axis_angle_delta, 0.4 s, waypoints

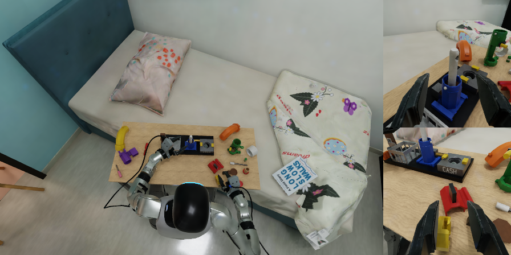R 206 -175 179, 86 46 -24, 46 -89 -5, 35. L 358 43 224, 64 -76 0, -76 -64 -2, 59. Camera -105 -14 1226, 48 1 -87, 6 -100 2

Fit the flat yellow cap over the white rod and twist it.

right position: -3.0 0.7 -4.1; rotation: -0.51 0.01 -0.86 5.3; gripper: 3.5
left position: -3.1 12.2 5.8; rotation: -0.52 0.18 0.83 2.3; gripper: 6.0
